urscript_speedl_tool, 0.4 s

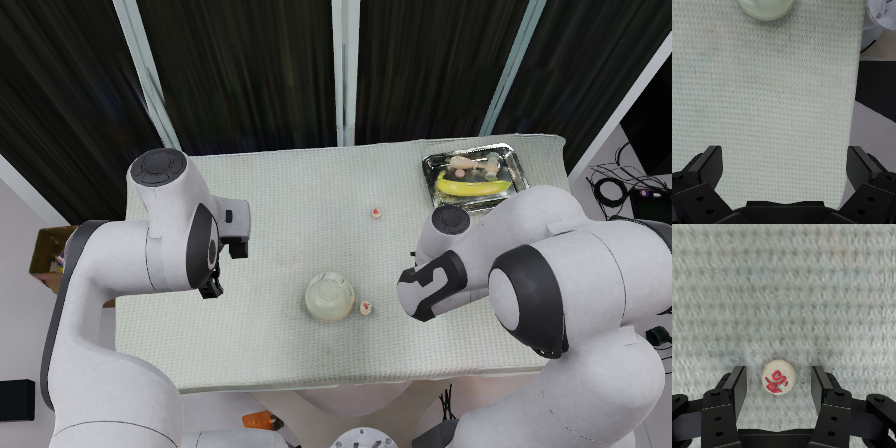R 192 1142 421, 0 100 0, -4 0 -100, 45. L -229 852 347, 0 100 -1, 8 -1 -100, 85. Camera 1164, -1 89 45, 100 2 0

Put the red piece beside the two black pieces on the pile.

speedl(in_tool([-0.002, -0.002, 0.000, 0.00, -0.01, 0.00]), a=5) # right
rq_move(254) # right
speedl(in_tool([0.000, 0.000, 0.000, 0.00, 0.00, 0.00]), a=5) # left
rq_move(0) # left
